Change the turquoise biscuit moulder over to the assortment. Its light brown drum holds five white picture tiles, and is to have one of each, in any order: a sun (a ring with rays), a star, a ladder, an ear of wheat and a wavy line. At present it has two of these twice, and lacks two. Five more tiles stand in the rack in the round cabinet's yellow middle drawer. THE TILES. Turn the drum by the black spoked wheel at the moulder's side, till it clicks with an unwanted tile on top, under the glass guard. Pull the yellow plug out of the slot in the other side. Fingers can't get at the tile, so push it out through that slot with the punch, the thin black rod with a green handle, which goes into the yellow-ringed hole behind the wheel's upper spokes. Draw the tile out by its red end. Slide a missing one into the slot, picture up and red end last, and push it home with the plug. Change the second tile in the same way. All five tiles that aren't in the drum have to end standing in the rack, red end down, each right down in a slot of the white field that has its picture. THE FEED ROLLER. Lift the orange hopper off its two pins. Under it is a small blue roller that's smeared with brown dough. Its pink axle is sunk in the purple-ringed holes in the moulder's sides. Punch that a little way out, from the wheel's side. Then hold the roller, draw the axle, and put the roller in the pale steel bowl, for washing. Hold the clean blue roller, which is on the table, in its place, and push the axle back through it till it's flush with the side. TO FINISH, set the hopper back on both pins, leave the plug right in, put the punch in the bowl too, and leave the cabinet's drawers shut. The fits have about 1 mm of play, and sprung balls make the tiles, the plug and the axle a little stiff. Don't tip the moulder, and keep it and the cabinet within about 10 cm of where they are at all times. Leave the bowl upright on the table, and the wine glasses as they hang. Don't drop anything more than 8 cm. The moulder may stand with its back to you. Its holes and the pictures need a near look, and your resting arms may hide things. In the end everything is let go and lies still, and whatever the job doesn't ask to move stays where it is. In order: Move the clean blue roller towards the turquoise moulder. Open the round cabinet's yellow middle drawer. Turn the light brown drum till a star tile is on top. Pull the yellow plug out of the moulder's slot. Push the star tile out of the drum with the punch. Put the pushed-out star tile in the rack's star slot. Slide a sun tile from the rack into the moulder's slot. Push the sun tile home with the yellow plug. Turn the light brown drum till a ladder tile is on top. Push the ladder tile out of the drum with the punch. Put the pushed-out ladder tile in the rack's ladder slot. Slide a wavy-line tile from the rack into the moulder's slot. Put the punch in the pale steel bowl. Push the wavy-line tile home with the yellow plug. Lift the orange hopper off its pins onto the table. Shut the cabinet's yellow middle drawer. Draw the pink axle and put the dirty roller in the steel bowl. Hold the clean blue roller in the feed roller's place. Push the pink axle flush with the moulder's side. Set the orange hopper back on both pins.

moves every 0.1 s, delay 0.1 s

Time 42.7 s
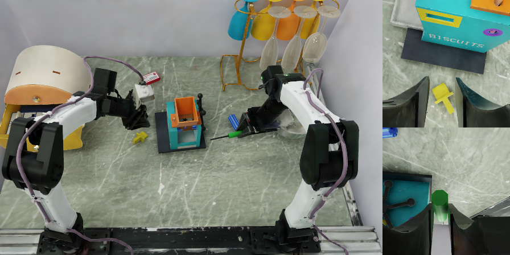C559 R546712376472596498523504403016 L472713388581554521528496404034

R515500558496507501490 L518477509506514487515
R514502548496506501490 L520487506503509491500
R509502531496505501490 L515492502501505494500
R506501521495504501490 L510490503502504496500
R498502508495504501490 L508488503502503496500
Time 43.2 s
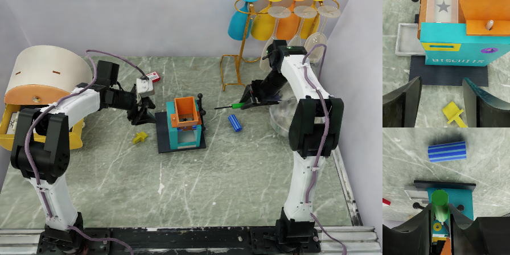C559 R550711401472596502516507402016 L477710391588545513515499401051

R492503501495503501490 L505488503502502496500
R485504495495503501490 L504488503502502496500
R481504494496502500490 L504488503501502496500
R475504492496501500490 L504489502501502496500
R473504491496500500490 L503491502501502497500
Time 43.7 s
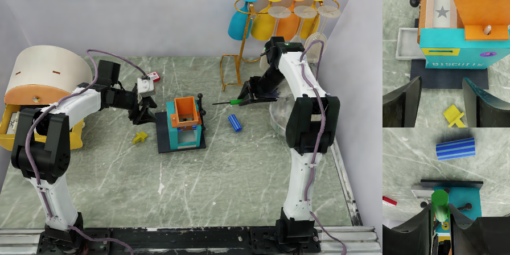C559 R548711403471596501513506401016 L478708392589543512514500401051

R482504493497501500490 L501497500
R492504495
R498504497 L499502499
R500504497 L498502499
R501504496 L498501500
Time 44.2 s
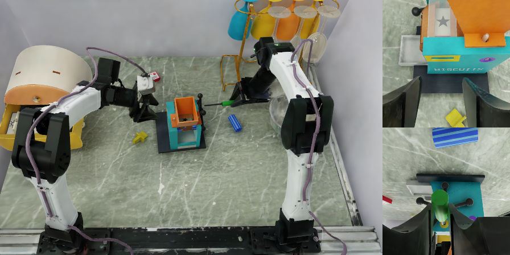C559 R542711402471596500514504401016 L479706392591541511512501401051

R501504496 L498501500
R501503496 L498501500
R500501498
hold
hold
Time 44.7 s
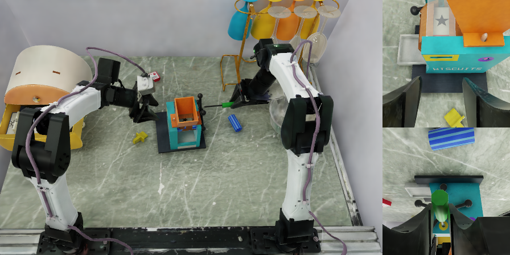C559 R542712401471596499513502401016 L479707391591541511512500401051

hold
R496499500
R492500499
R489500499499499500490
R486501498
R484500497
R484500498
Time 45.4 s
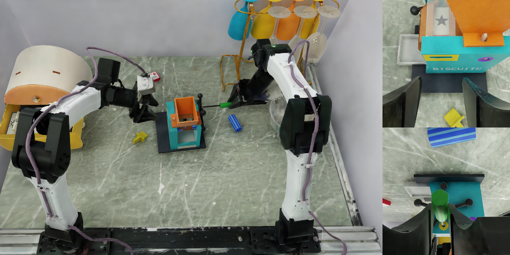C559 R540712401471596498513502401016 L479707391591541511512500401051

R489501499
R493500500
R497500501
R498500502
R498500502
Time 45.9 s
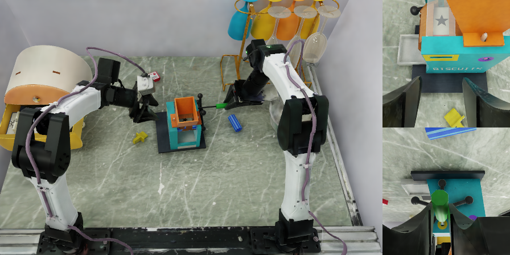C559 R537712400471596497513501401016 L479707391591541511512500401051

R498500501
R498500501
R498500501
R498500501
R498500501
R499500502
hold
R500502501
R501503499
R501503499
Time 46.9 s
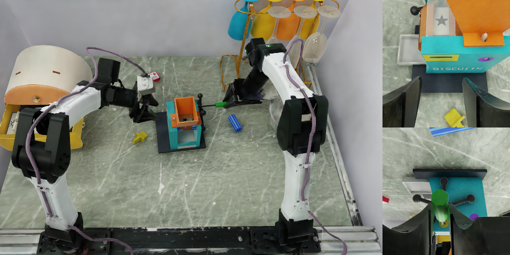C559 R536711401471596499514503401016 L479707391591541511512500401051

R501502499
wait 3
R499500498
R498501498
R497501498499499501490
R496501498
R496501497
R496501498
R496500498
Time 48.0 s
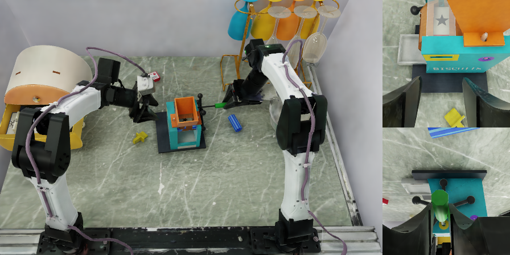C559 R536712401471596498514502401016 L479707392590541511512500401051

R497500498
R497500498
R498500498
R498500498
R499500498
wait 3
R499500499
R498500499
R496501499
R495501499
R494500499
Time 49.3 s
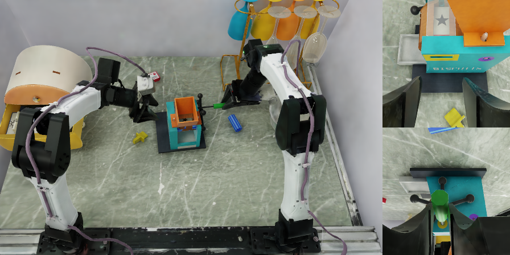C559 R535712400470595497515501401016 L479707392590541511512500401051

R492500499
R492500499
R491500499
R491500500
R491500500
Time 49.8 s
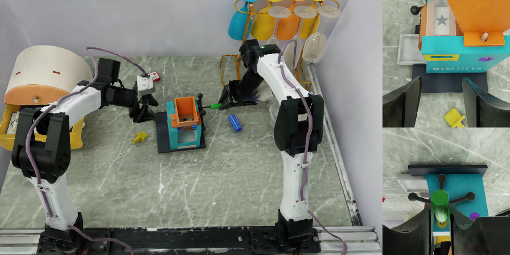C559 R532712400470595497514501401016 L479707392590541511512500401051

R491500500
R490500500
R490500500
R490500500
R490500500
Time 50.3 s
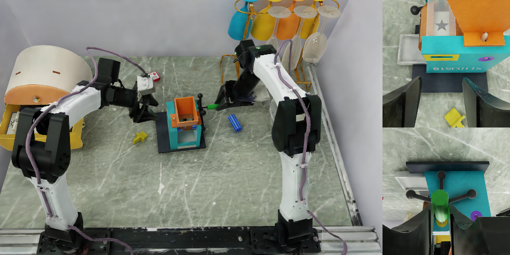C559 R529712399470595497514501401016 L479707392590541511512500401051

R491500500
R490500500
R490500500
R488500500
R487500500
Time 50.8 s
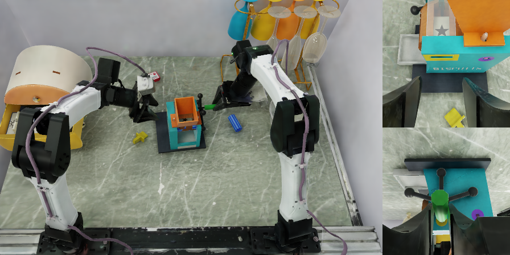C559 R527712399470595497514501401016 L479707392590541511512500401051

R487500500
R488500501
R488500500
R487500500
R489500500
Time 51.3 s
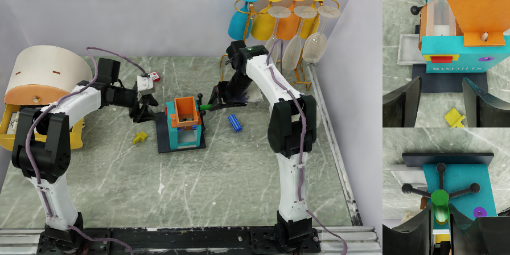C559 R523712398470595497514501401015 L479707392590541511512500401051

R491500501
R494500501
R496500501
R497500501
R497500501
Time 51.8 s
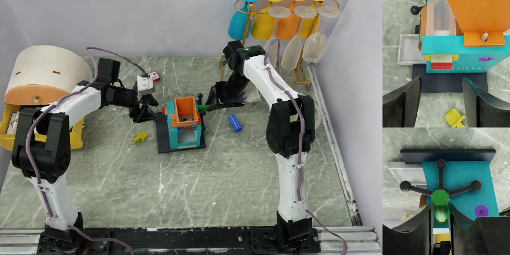C559 R522712398470595497514501401016 L479707392590541511512500401051

R497500501
R498500501
hold
hold
R512501502 L508504503500499500500
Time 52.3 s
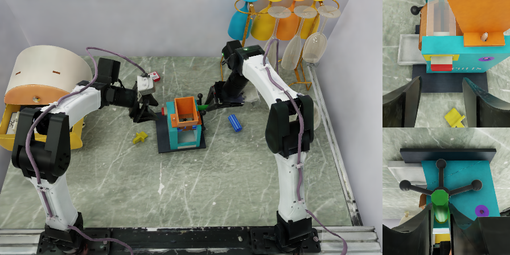C559 R521712398471596497514501401016 L479707392590541511512500401051

R524501504500499500490 L515507506500498500500
R535501505 L518507505
R545501505 L522507500499500501500
R553502505 L516504497
R554502504 L509503497
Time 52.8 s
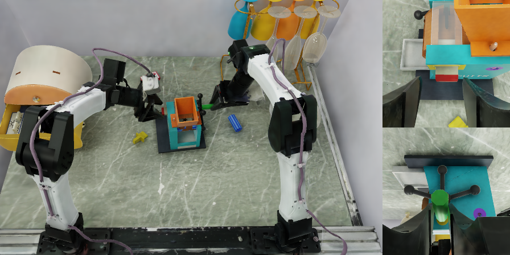C559 R527712399471596496515501401016 L483708393590541512513502401051

R551498498 L504502499
R549494491 L503501499
R551485475499499500490 L503500499
R554472461 L503500498
R558457450502500499490 L503500498
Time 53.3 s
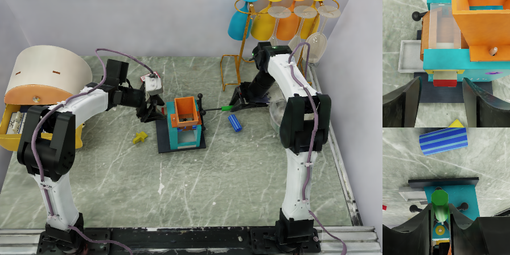C559 R544715398471595493513496401016 L484709393590542512513501401051

R561447445505501499490 L502500498
R548464446506503499490
R534486448506503498490
R508518451504504498490
R488537460505504498490
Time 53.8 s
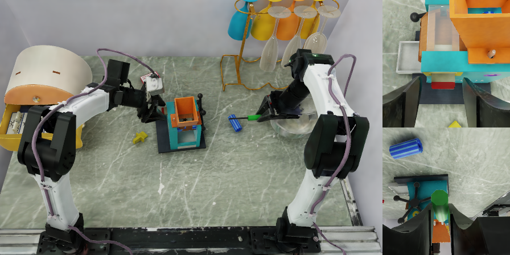C559 R560702379471596497508499400016 L485709393590542512513501401051

R474550466506505498490
R463553470507506498490
R463551473508506499490
R465548475508507499490
R476541484507506499490
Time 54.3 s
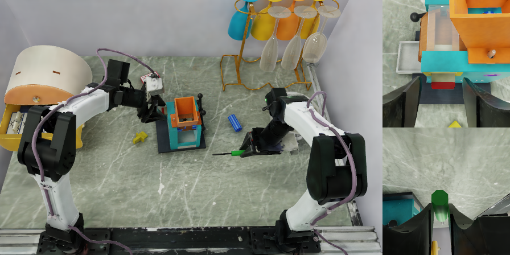C559 R547723358472596492508494401016 L485709393590542512513501401051

R484536491507505500490
R495532499505504499490
R503532499503504499490
R505524500502503499490
R506516500502502499490
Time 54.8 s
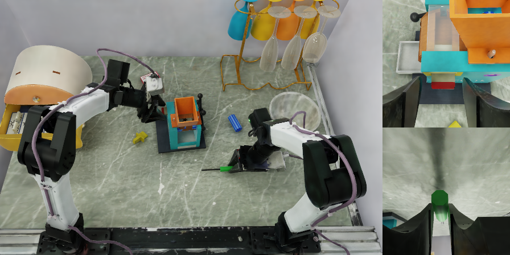C559 R540735352472596494506495400016 L485709393590542512513501401051

R505508501502502499490
R505504501502502499490
R506504499
R506505498
R506504498
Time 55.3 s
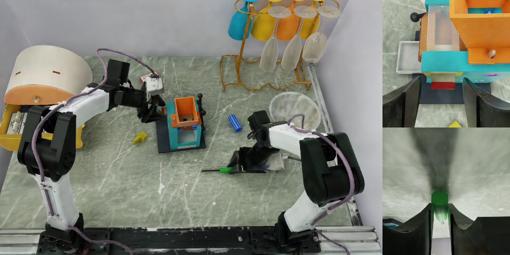C559 R540738352472596495506496400016 L485709393590542512513501401051

R505502499
R504500501
R503500500
R503500500 L500500500500500500460
R503500500 L500500500499500500460
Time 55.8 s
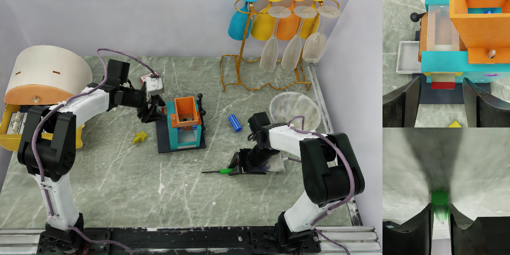C559 R541738352473596495506497400016 L485709393590542512513501401046

R502500500 L500500500499500500460
L500500500500500500473
L500500500500500500473
L500500500500500500473
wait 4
R501500500500500499521 L492501498
R500500500500500499521 L485502497499500501490
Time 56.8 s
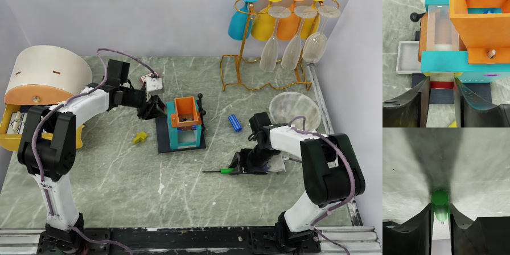C559 R541738352473596496505497400016 L485709393590542512513501401027

R501487494497500499520 L478502495
R501474488495499500500 L473502493
R494458490495497502500 L467503491497499501490
R485444497498495504500 L465504490497499502490
R470434503501490506500 L468503483495497507490
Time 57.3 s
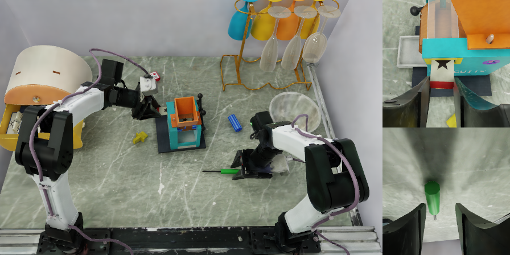C559 R543733350476597493504494400036 L480709392591541510511500401027

R459430501501486508500 L471503477492495512490
R452428498500483509500 L476496463489490521490
R450426497499482511500 L481488451487487527490
R449426497498482511500 L489476442489482529490
R448429496497481511500 L497468437491477530490
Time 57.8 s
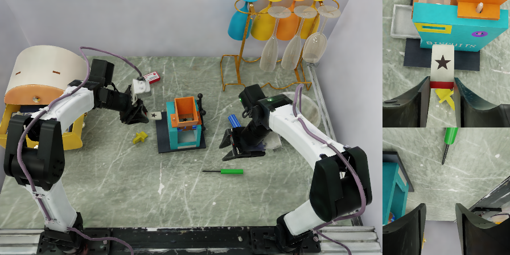C559 R530707355471596497519503402036 L471706385581557515520497402027

R449438496497481511514 L509469436494473527490
R451444497498482510514 L515472440497469525490
R454456496498484510511 L520479446500470519490
R455465497499485509500 L521483453503472514490
R456480494498486509500 L516485465505479509490
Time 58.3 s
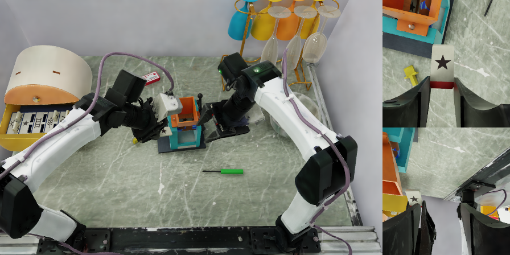C559 R513685359463593496535510407050 L483692360559576529537506407027

R455490494499486509500 L514485474505485504490
R459500493498487508500 L505487489505489502490
R461505493499488508500 L500488499504491500490
R470502495499491508500 L497488505504492499490
R477498498501493508500 L497488506504494498490
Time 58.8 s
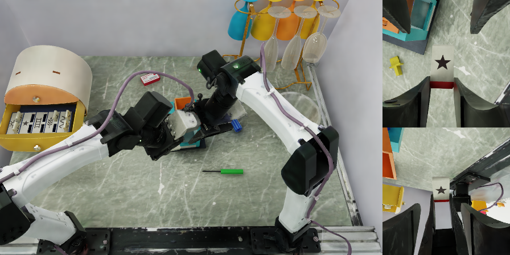C559 R502685357462592489545508411050 L488691350549579536545511412027

R482495500501494508500 L499487505504496497490
R485495500500495507500 L500487504503497497490
R485495499500495507500 L500488504503497497490
R486495499500495507500 L501490503503498498490
R487496499500495506500 L501495502
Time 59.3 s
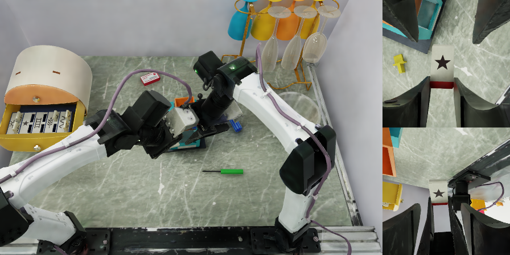C559 R500685357460591489546509412050 L488688351549578539549513414027

R490496500501496504500 L501498501
R493496500501498503500
R497496501 L502500500
R500498500
R501498500
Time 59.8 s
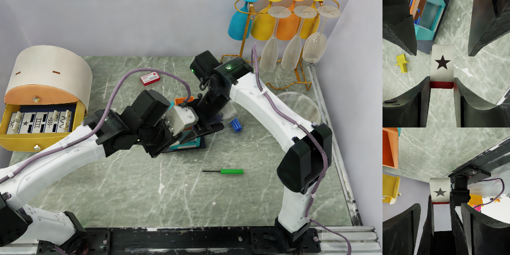C559 R496684357456589487549512414050 L487687351549577541550514414027

R502499500
R502499500
R502499500
R502499500
R502499500
R502499500
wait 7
R495504500501501500500
R488508500501503501500
R484514498501503501500
R481519494
R483519493499502500500
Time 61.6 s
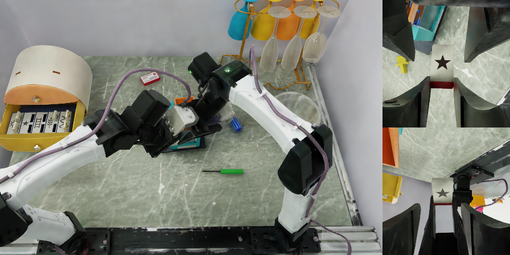C559 R494686356455589489548513413050 L488687352549577541550514414027

R486517495
R491512498
R495508500
R497505500
R498504499
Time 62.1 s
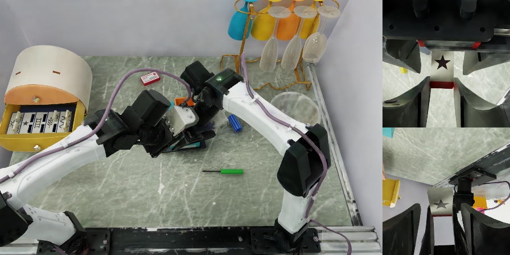C559 R491690355455589489547513413050 L488687352549577541550514414027

R498504498
R498505498
R498505498
R499504499
hold
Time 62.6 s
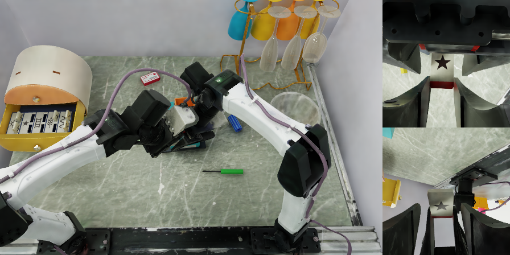C559 R490691354455589489547513413050 L488687352549577541550514414027

hold
hold
R500500500499499499460
R500501500499499499460
R500500500499499499460
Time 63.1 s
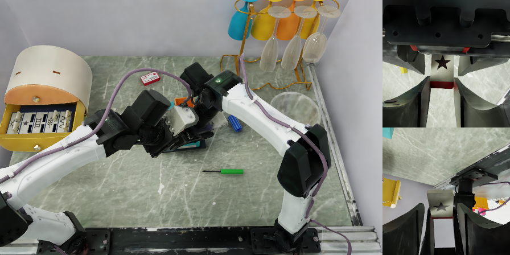C559 R490691354455589489547513413034 L488687352549577541550514414027

R500500500499499499474
R500500500499499500474
R500500500500499500474
hold
hold
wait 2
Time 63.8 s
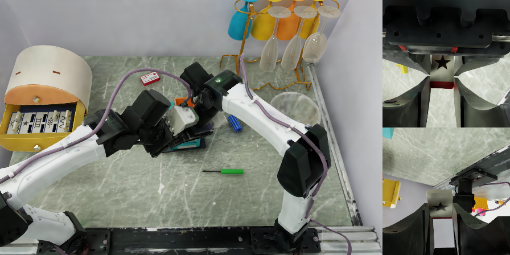C559 R490691354456589489547513413027 L488687352549577541550514414027

L499501499499500500514
L500501499499500500513
L500501499499500500512
hold
hold
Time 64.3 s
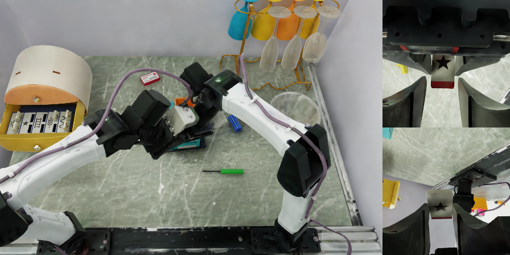C559 R490691354456589489548513413027 L488687352549577541550514414039

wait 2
L491497493
L483493486498501501500
L468491483498503501482
L455490481497503500482
R499500500507489501490 L449492482492501496487
R499500500515477502490 L447501482485499495500
R496499500527460503490 L455508481475496492500
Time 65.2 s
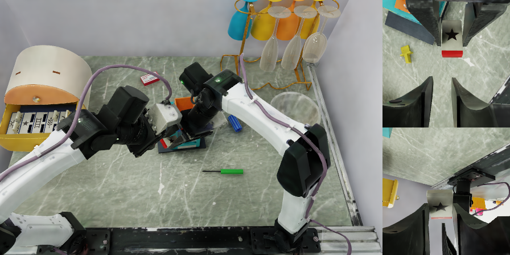C559 R490691354456589488551514415028 L477681349552575541551511415022

R493497500537447505490 L463511480468494488500
R490495501543440505490 L470508482465491485500
R489495503546438504490 L476501485466490482500
R489495506548439503490 L483493491468489480500
R490495508549439502490 L488490495470487478500
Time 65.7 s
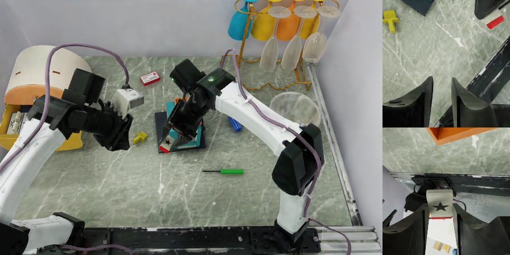C559 R487689352454589494585542469028 L461682349557578525564477427022

R489494509550440501490 L500488499469485477500
R487492511551441500490 L511487500468484476500
R486491512551443500490 L523485503468483475500
R485488511551445500490 L529484505468482473500
R487486511543457501490 L533484508470482474500
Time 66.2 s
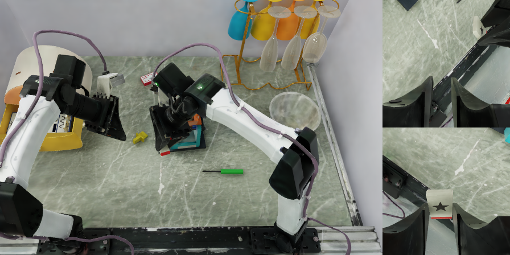C559 R482689351453588505576538552028 L460680354570570514567441455022

R489485509536467502490 L537483514473483475500
R494484507526479503490 L535486513481489482500
R498485505520486503490 L533491509488495488500
R499485505515492503490 L525493502493500493500
R499486505511496503490 L515493499496501495500
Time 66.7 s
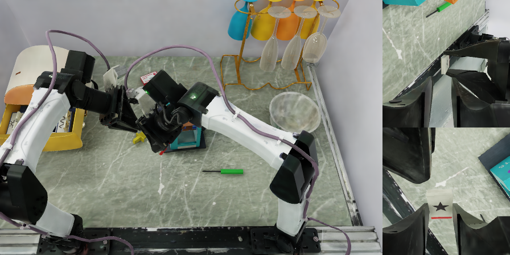C559 R479689351449586511550518585027 L471678359580559511560422481022

R499487504509499503490 L507493499497500496500
R500487504507500504490 L504494498498500496500
R500487503507501504490 L504494497498500496500
R499487503507501504490 L503495497499501496500
R500487503506501504490 L503496497499501497500
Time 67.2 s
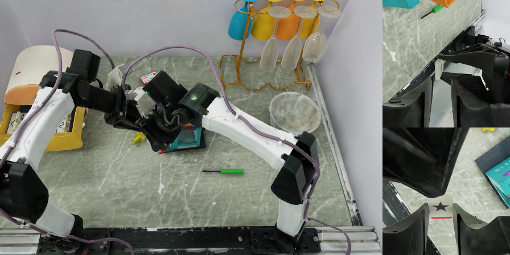C559 R479688352449585513547515587027 L473677360581557510558421483022

R499490502504500503490 L502497497
R499496502 L501498498
R500502501
R500505500
R500505500
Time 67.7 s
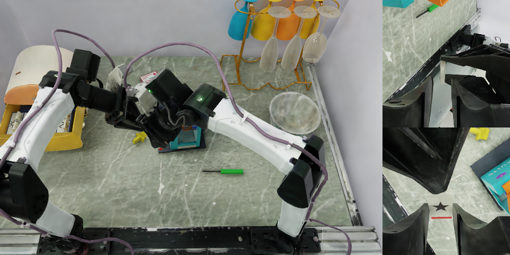C559 R478684352446582518547512588027 L473676359583555509556419483022

R500505500
R500505500
R500505500
R500505500
R500505500
R500505500
R500505500
R500504500
R501502500
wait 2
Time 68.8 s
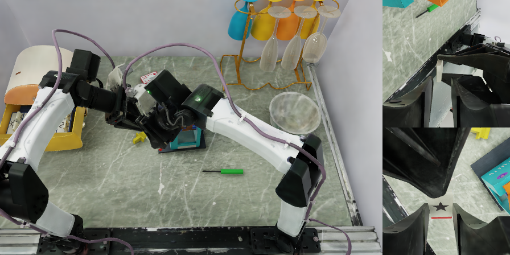C559 R478685353446583517547512587027 L474676359583555509556419483022

hold
L502505500500500499500
L505509500501500497500
L509514498501500497500
L511517495
L513515492500501498500
L513513491500501498500
L509509494
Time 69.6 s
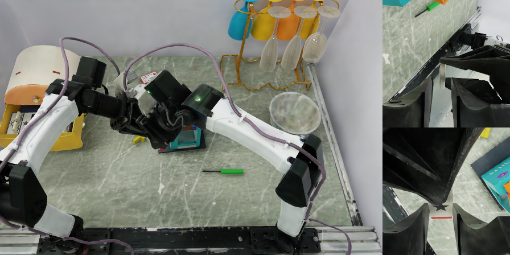C559 R479685352447583517547512587027 L477680357584554508555418482022

L505507498
L501504502
L500505502
L500505501
L499505500
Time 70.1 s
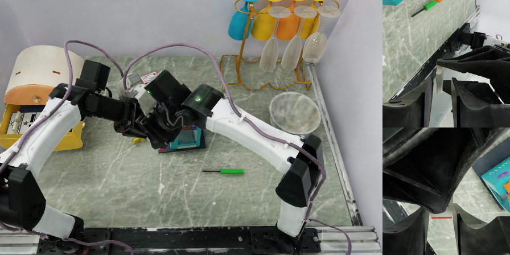C559 R479685352447583517547512587027 L479681356584553508554418482022

L499505500
L499503500
hold
hold
hold
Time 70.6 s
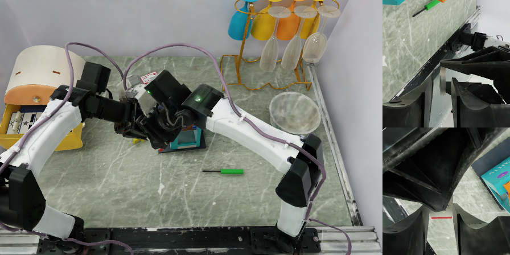C559 R479685352447583517547512587028 L479682356584553508554418482022

hold
L499501500499499501478
L499501500499499501478
L499501500499499501486
L499501500500500500494
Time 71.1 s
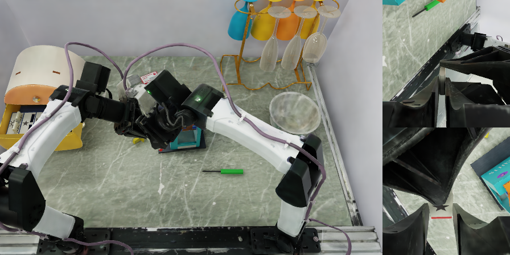C559 R479685352447583517547512587028 L479682356584553508554418482006

L499501500500500500494
L499501500500500500494
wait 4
R500499500500500500519
R500499500500500500519
R500499500500500500518
hold
hold
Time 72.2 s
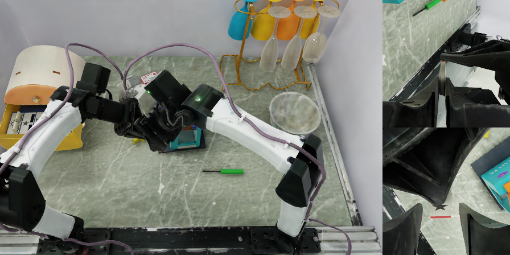C559 R479685352447583517547512587045 L479683355584553508554417483006

hold
L501498501
R508492496 L501498501
R517485493 L501498501
R527484493 L491494501499501501494
R534483494 L481489502498502502494
R539488497 L468483508501500504494
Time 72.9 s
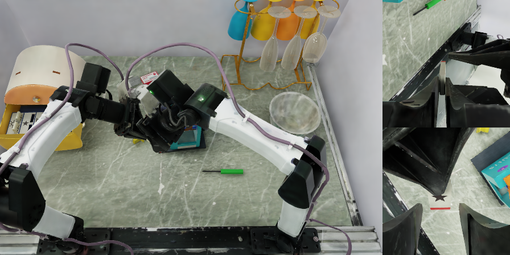C559 R482683351447583517547512587045 L478682355584554507554418483007

R538496498 L458481516505497506494
R525503497 L444486515511492513494
R513506495498498499500 L432490514515487520494
R504507494498497500500 L418493511518483530494
R502506494498498500500 L408489507521481536494
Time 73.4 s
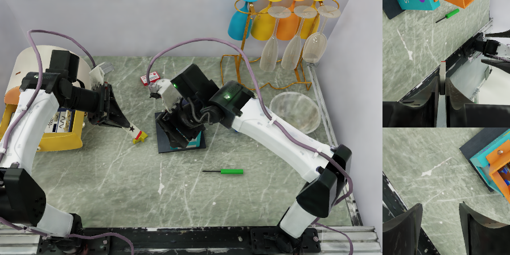C559 R492679352447583520549510587045 L459677362575562522566427481007

R501504495 L403486505519481541494
R501502496 L400488503514481544494
R501501496 L400491504507481544494
R500500497 L400493504501482544494
L405494507498485539494
